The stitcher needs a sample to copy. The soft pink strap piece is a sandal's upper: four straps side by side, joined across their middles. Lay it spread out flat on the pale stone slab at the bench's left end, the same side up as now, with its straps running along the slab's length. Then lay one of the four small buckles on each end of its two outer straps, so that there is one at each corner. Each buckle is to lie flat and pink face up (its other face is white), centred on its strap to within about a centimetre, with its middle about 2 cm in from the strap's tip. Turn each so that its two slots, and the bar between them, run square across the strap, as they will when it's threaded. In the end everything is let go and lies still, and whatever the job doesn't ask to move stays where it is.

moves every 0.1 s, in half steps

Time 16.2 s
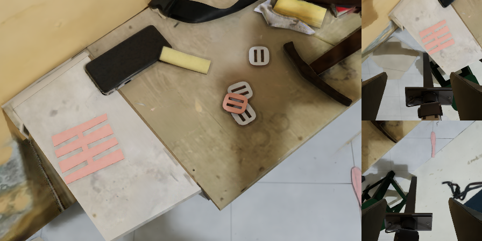C565 R580598317502589546600499499087 L426598320501588547600500497087

R477518506496502504467 L506522501496510502460
R455538514491504507467 L512544503494518505460
R441550518489506511482 L516558502493524507460
R438554520489510511500 L522558500495530509478
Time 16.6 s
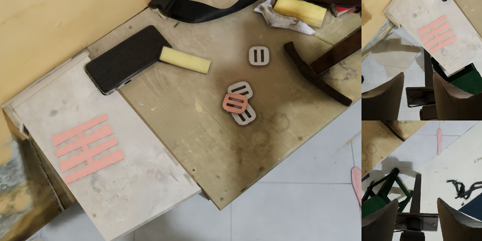C565 R573603319498591542600503500054 L427607321503591542600501491034

R438558522487514511500 L522556498497534508487
R438558520487514509500 L522556498497534508500
R438558522487516507500 L522560500497534508500
R438558520487516507500 L524564500497534508500
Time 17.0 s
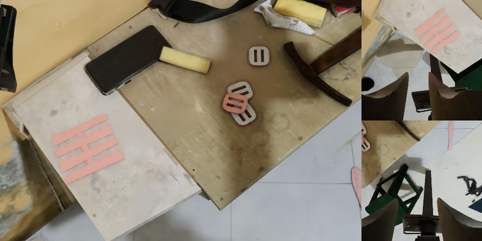C565 R562612322494593536600507497054 L431619321506593537597503476027

R440556520487516507500 L524562500497534508500
R440558520486516505500 L524562500497536506500
R438558522488514505500 L524562502497536506500
R438558520488514503500 L524564502497536506500
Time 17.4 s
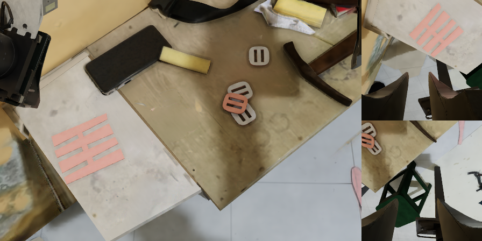C565 R552621326492595530599510493054 L434630321508594532592505461027

R438558520486514503500 L524566502495536507500
R438560520486514503500 L524570502492536505500
R440558520488514503500 L524570504492534505500
R438560520488514501500 L524570502492536505500
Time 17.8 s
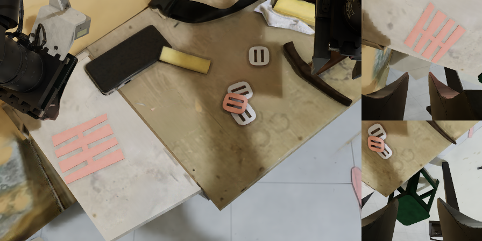C565 R541630329491597524599512489054 L437642322510596527585506447027

R438560520488514499500 L524568502492536503500
R438558520488514499500 L522566502492536503500
R436554524490516499500 L522562502492536503500
R435546533492516501500 L524558500492538503500
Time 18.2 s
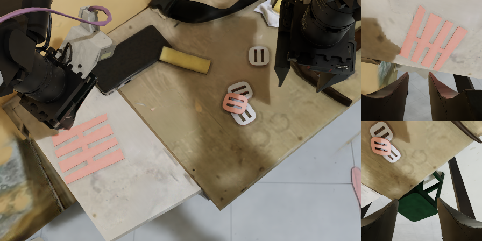C565 R531641330493599514598509484054 L440652322511597521575506434027

R433542537494516501500 L522554502492538501500
R433544535494516499500 L520550502492538501500
R431546533492516499500 L518546500492538501500
R433548531492514497500 L520542500492538499500
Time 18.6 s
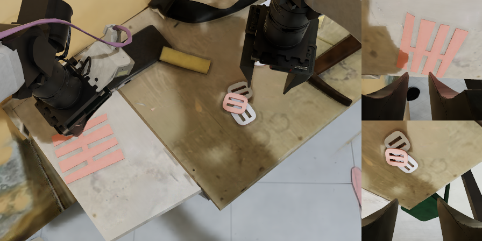C565 R520650335494599509597508478054 L441660322512598514564503423027

R438550526487518493500 L518536500492538499500
R448546521483520492500 L514530501492538499500
R454540523485520489500 L514522503494536499500
R470526519493516493500 L512514503498528496500
